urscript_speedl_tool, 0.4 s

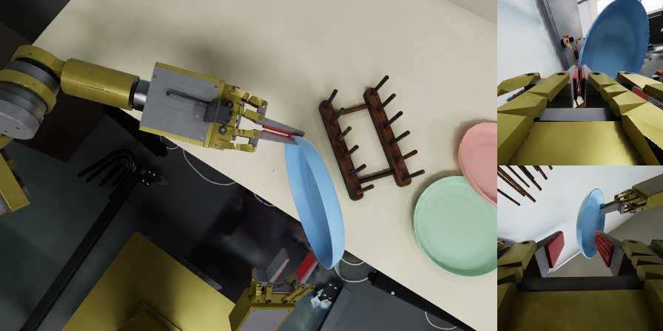R 81 611 -33, 38 -65 66, -90 -43 8, 47. L 59 476 142, 96 14 -23, -26 22 -94, 4. Camera 717, 0 98 20, 100 0 0

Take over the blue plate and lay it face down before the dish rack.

speedl(in_tool([-0.001, 0.000, 0.016, 0.03, 0.00, 0.00]), a=5) # right
rq_move(111) # right
speedl(in_tool([0.004, 0.002, 0.002, -0.01, 0.01, 0.01]), a=5) # left
rq_move(255) # left
